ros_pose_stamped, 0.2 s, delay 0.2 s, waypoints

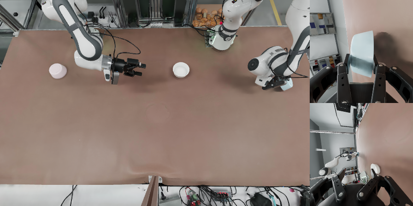R 390 -52 267, 2 94 -33, -1 -33 -94, 88. L 364 863 84, 2 85 -52, -4 -52 -85, 46. Camera 855 32 1036, -33 -3 -94, 0 100 -3
right_pose: {position: {x: 0.3897, y: -0.0522, z: 0.2675}, orientation: {x: -0.815, y: 0.012, z: -0.006, w: 0.580}}
right_gripper: {position: 0.0876}
left_pose: {position: {x: 0.3640, y: 0.8627, z: 0.0844}, orientation: {x: -0.872, y: 0.021, z: 0.002, w: 0.489}}
left_gripper: {position: 0.0465}

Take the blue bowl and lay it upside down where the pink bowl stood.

right_pose: {position: {x: 0.3896, y: -0.0524, z: 0.2678}, orientation: {x: -0.814, y: 0.012, z: -0.008, w: 0.581}}
right_gripper: {position: 0.0873}
left_pose: {position: {x: 0.3624, y: 0.8738, z: 0.0789}, orientation: {x: -0.868, y: 0.015, z: -0.008, w: 0.495}}
left_gripper: {position: 0.0082}
